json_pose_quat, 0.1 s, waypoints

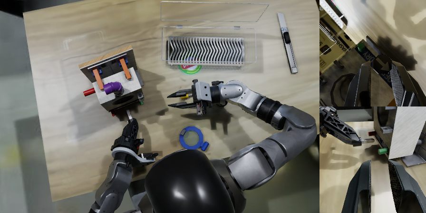R 226 -84 81, 36 92 -17, 93 -36 1, 18. L 223 42 45, 70 -53 -48, 2 69 -73, 20. Camera 100 19 931, 15 -8 -99, -46 -89 0
{"right": {"position": [0.226, -0.084, 0.081], "rotation": [0.361, -0.631, -0.433, -0.533], "gripper": 0.018}, "left": {"position": [0.223, 0.042, 0.045], "rotation": [0.351, -0.140, 0.848, -0.370], "gripper": 0.020}}

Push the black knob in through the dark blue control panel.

{"right": {"position": [0.226, -0.086, 0.080], "rotation": [0.358, -0.635, -0.432, -0.531]}, "left": {"position": [0.225, 0.036, 0.045], "rotation": [0.359, -0.129, 0.849, -0.364], "gripper": 0.000}}
